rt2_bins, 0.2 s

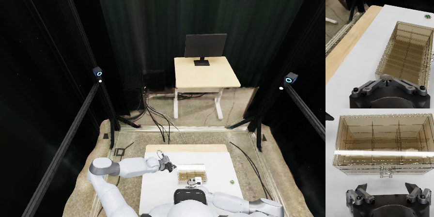R 339 -130 63, 43 2 -90, 4 -100 0, 89. L 471 -5 126, 27 -59 -76, -91 -41 -1, 0. Camera -63 58 1365, 69 3 -72, 2 -100 -3

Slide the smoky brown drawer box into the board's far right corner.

0 129 127 126 128 128 126 0 126 133 129 126 127 129 255
